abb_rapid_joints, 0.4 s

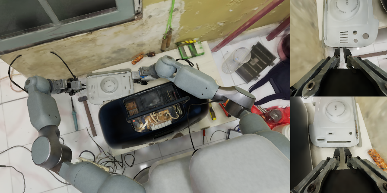R joints -24 75 -25 73 -8 -36 -49, 526 96 25, 20 51 -84, 98 -13 16, 11. L joints 8 -46 33 -35 -7 -32 70, 564 368 25, 11 -52 -84, -97 12 -20, 11. Camera 133 140 1192, 24 -7 -97, -27 -96 0
T_ROB_R: MoveAbsJ [-24.0,75.3,-25.4,73.4,-8.1,-35.5,-49.1], vmax, fine, tool0;
T_ROB_R: g_MoveTo 11.4;
T_ROB_L: MoveAbsJ [7.9,-46.1,33.2,-34.9,-7.0,-32.1,69.6], vmax, fine, tool0;
T_ROB_L: g_MoveTo 10.7;

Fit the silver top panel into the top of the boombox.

T_ROB_R: MoveAbsJ [-23.9,75.0,-25.1,73.2,-7.7,-34.5,-49.3], vmax, fine, tool0;
T_ROB_R: g_MoveTo 10.7;
T_ROB_L: MoveAbsJ [7.0,-47.5,33.3,-31.8,-7.1,-33.9,70.1], vmax, fine, tool0;
